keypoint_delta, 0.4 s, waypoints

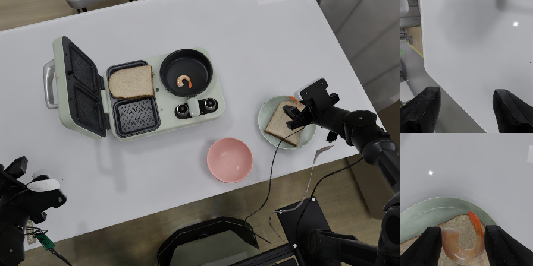R 271 675 302, -30 75 59, 85 -8 52, 38. L -387 567 87, -29 63 72, 22 77 -60, 49. Camera 763, -1 95 31, 100 1 0

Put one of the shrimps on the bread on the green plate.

R502516502498497499493506489 L500500500501503497499496503
